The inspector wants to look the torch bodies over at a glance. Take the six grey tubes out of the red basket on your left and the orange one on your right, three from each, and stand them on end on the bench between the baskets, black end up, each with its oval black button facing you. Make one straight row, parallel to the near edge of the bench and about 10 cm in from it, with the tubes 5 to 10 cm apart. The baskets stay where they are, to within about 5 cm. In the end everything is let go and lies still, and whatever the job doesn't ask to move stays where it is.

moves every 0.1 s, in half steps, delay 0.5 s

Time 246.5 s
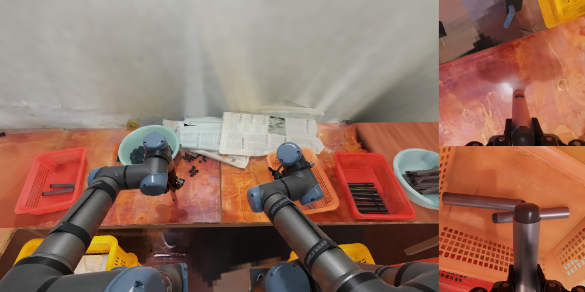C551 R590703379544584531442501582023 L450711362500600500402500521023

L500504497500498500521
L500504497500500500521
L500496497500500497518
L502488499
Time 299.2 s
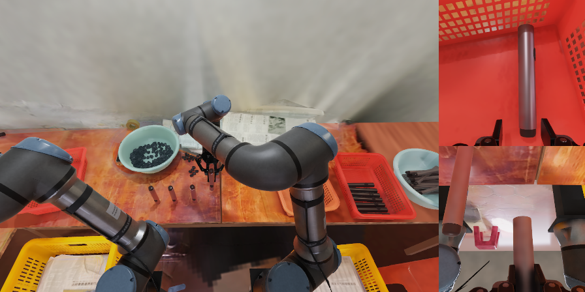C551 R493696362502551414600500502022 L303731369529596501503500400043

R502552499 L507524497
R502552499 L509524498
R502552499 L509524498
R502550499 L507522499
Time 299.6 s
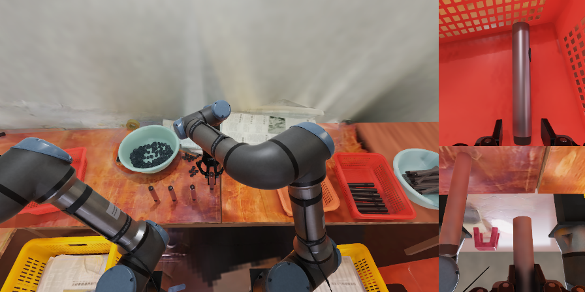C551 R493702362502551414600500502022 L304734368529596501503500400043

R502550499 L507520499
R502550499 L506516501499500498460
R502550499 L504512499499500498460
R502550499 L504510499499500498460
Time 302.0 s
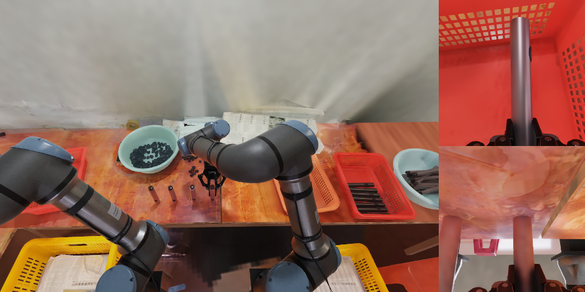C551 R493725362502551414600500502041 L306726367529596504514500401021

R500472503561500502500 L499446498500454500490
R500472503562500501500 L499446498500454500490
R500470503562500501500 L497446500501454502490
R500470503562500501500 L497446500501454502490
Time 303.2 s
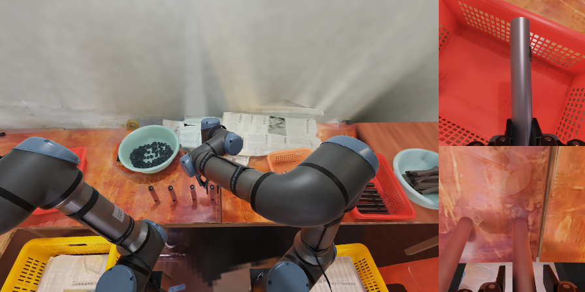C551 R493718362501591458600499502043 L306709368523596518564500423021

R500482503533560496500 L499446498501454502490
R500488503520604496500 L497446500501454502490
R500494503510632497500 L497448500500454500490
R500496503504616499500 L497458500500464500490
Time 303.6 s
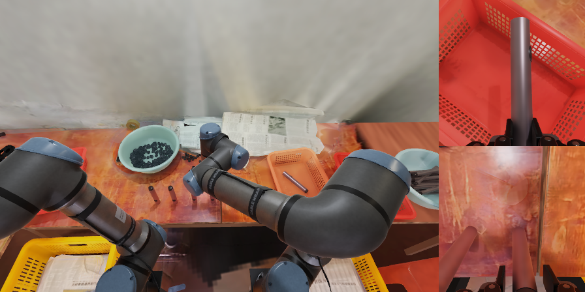C551 R493714363501599486600500502043 L306702368518596523579499439021

R500496500503622500500 L499460498500466500490
R500496500503620500500 L499462498501468502490
R500498500503616500500 L499464498501472502490
R501498502500614500500 L499466498501472502490
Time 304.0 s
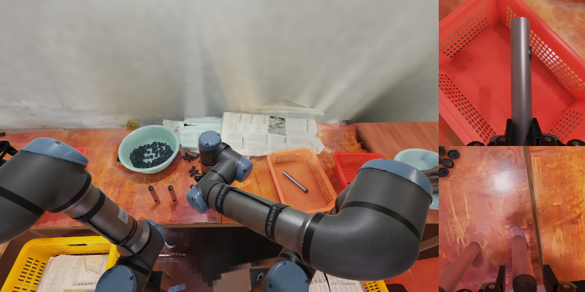C551 R493713363500600498598499480043 L305697368514596525588500453021

R500498503500610500500 L499468498501474502490
R500498503500604500500 L499468498500474500490
R500498503500596500500 L499472498500476500490
R498498501500588500500 L499472498500478500490
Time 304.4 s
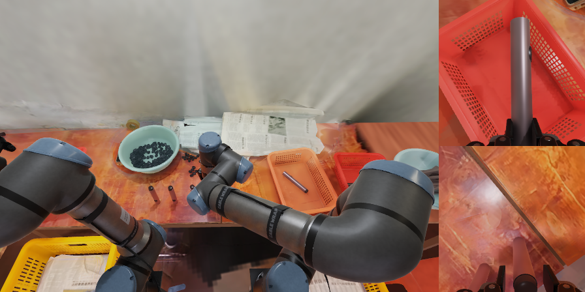C551 R493712363500600500570500429043 L305692368510596527595499469021

R498496501500580500500 L499474498500480500490
R498496501500574500500 L500476500501482502490
R498496501500566500500 L500478500501484502490
R498498501500560500500 L500480500501486502490
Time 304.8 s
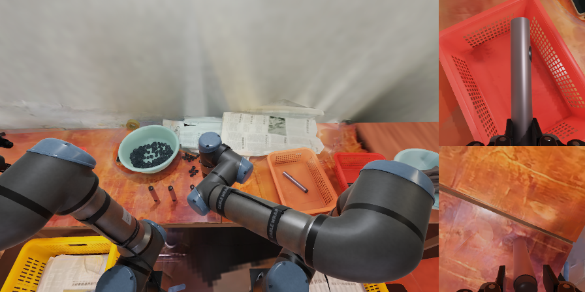C551 R494712363500600500532500405043 L305688368507596528598500479021

R498498501500554500500 L500482500500486500490
R498498501500546500500 L500484500500490500490
R498498501501542502500 L500486500500490500490
R498498501501538502500 L500484500500492500490
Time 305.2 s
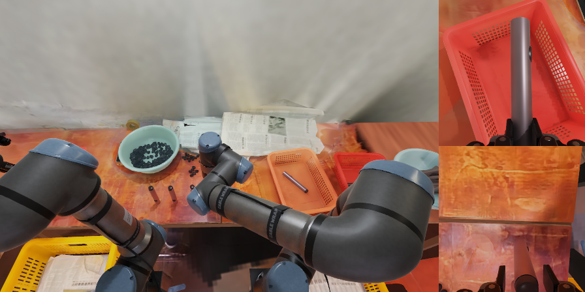C551 R494712363500600500503500400043 L305686368505596529599499486021

R498496501501536502500 L500484500501492502490
R498498501500534500500 L500484500501492502490
R500498500500532500500 L500484500501492502490
R501498502500532500500 L498486501501492502490
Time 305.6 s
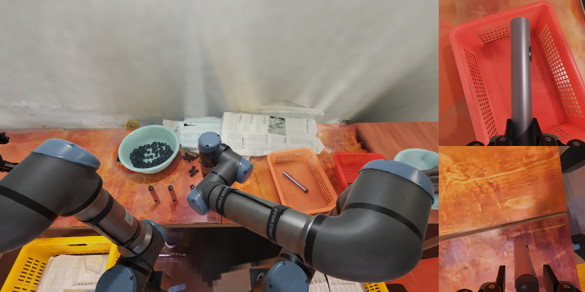C551 R493712363500600499478500403043 L305685368503596529600499493021

R501498502500532500500 L500488500500492500490
R500498503500532500500 L500488500500492500490
R498498501500532500500 L500488500500492500490
R498498501500532500500 L500486500498492501490
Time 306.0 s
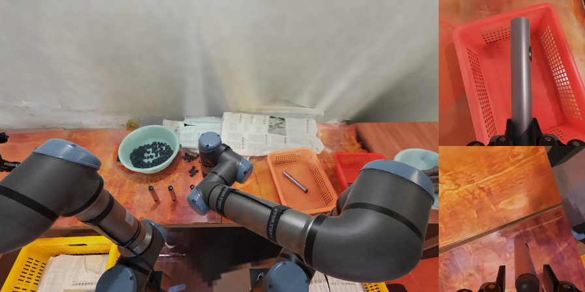C551 R493712363500600500463500407043 L305683368502596529600499496021

R498496501500532500500 L500486500500492503490
R498496501500530500500 L500486500500492503490
R498496501500552500500 L498488501
R498496501500574500500 L500490500
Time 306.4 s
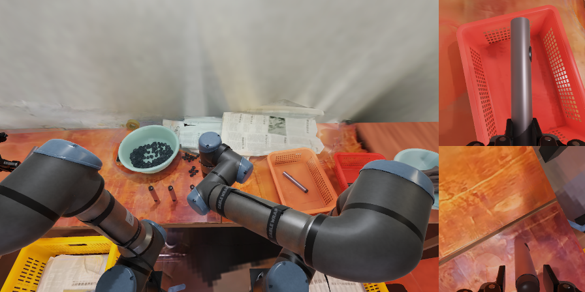C551 R494712363500600500451500413043 L305682368501596529600499499021

R498498501500566500500 L501494502
R498498501500550500500 L501494502
R498498501501530502500 L501496502
R498498501501514502500
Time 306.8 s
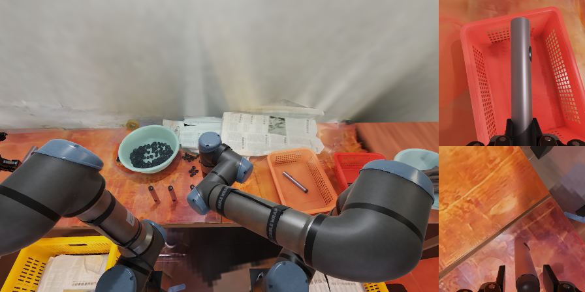C551 R494712363500600499440500420043 L305681368499596529600500503021

R498498501501506502500
hold
hold
hold
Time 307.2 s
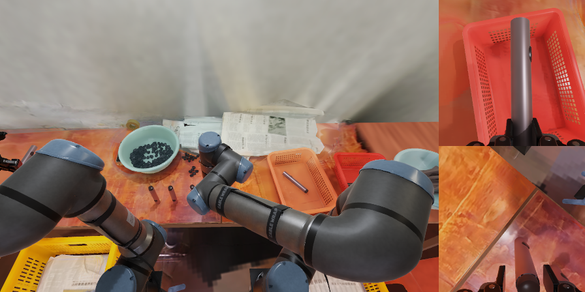C551 R493712363500600499423500437043 L305681368499596529600500504021

hold
R500492500
R500486500
R500476500
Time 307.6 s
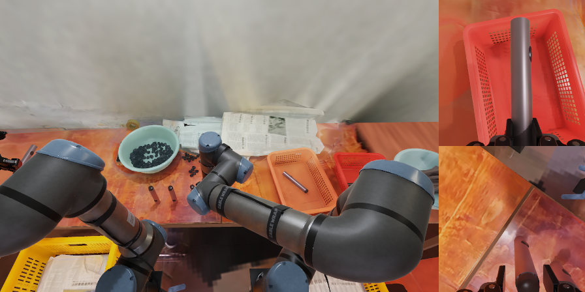C551 R493712363500600500419500441043 L305680368499596529600500504021

R498468501
R498462501
R498460501
R498458501
R498458501
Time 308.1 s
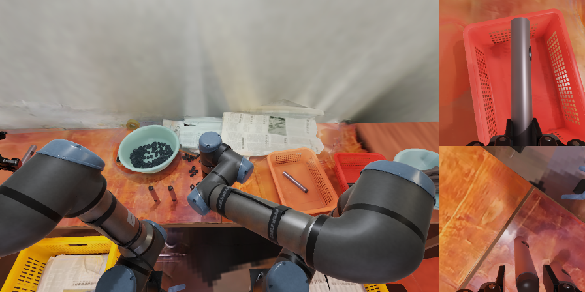C551 R493712363500600500420500440043 L305680368499596529600500504021

R500458500
R500458500
R500468500
R498478501
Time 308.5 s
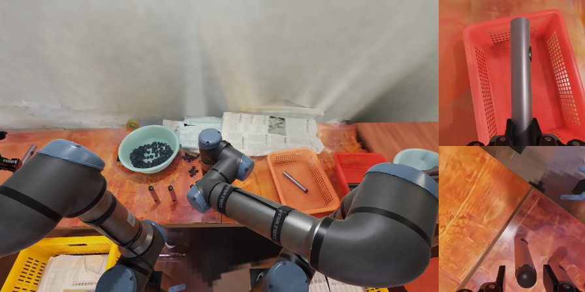C551 R493708363500600500420500440043 L305680368499596529600500504021

R498486501
R498492501
R498496501
hold
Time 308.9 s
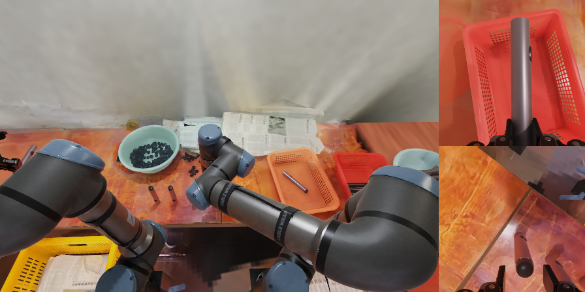C551 R493703363500600500420500440043 L305680368499596529600500504021

hold
hold
hold
R504502502500504500500
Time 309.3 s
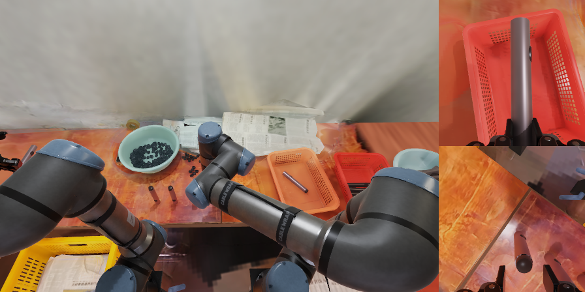C551 R493701363500600500420500440043 L305680368499596529600500504021

R515502509500512500500
R529504517500526503500
R548508528499542506500
R569510537498558510500
R591512545497574513500
R614514552497590518500
R634514554496606521500
R652514554495618522500
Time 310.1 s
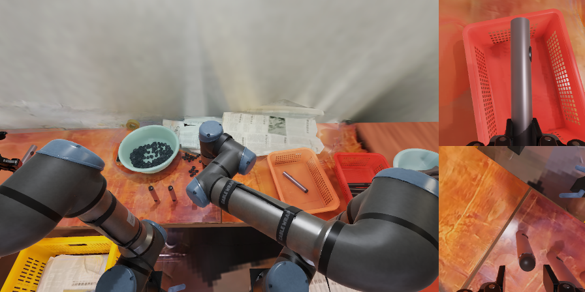C551 R495700364499600500417499444043 L305680368499596529600500504021

R669514553495630525500
R684512546496638527500
R696512539495644529500
R708510528494650531500
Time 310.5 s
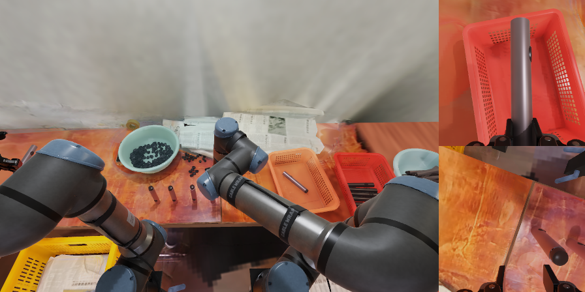C551 R507702371493600500403493475043 L305680368499596529600500504021

R715508514494652533500
R717508502493654536500
R718506486495652538500
R715504473496650539500
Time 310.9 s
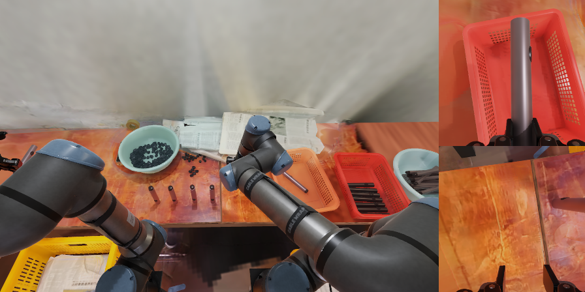C551 R527703377484599505406483530043 L305680368499596529600500504021

R709500459497646541500
R700498449499642540500
R687498439500634541500
R672496433500626538500
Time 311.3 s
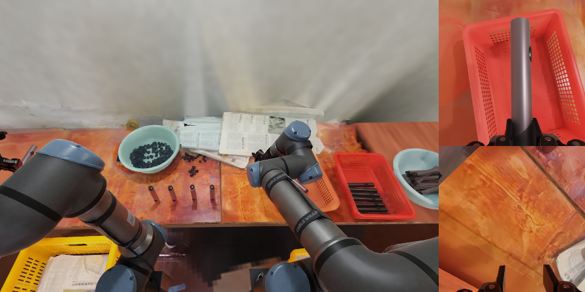C551 R553704379477596516446474580043 L305680368499596529600500504021

R655496428502614537500
R637496428504602533500
R617496431504590530500
R596496438506576526500
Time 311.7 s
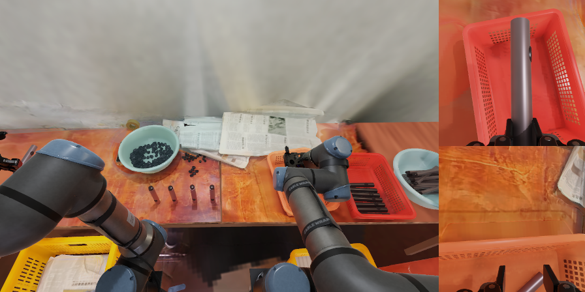C551 R578704375475592530506471595043 L305680368499596529600500504021

R574496448505560522500
R554498462503544516500
R533500474502528509500
R519500485501516504500
